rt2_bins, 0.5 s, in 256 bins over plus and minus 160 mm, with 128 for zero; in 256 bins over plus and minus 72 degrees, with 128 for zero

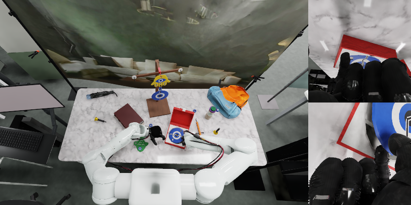R 353 -216 59, 47 68 -56, 15 57 81, 10, tips -15 -155 177, -13 -162 169, -14 -128 91, -2 -131 77, 6 -133 70. L 326 -18 72, -52 -15 -84, 59 -78 -22, 58, tips -52 129 198, -33 193 200, -29 126 96, -17 127 82, -2 122 75. Camera -26 -5 1291, 49 2 -87, 1 -100 -1

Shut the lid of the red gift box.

0 117 112 154 128 128 128 220 128 128 128 128 128 128 128 128 128 128 128 128 128 128 128 128 128 128 128 128 128 98 128 128 128 128 128 128 128 128 128 128 128 128 128 128 128
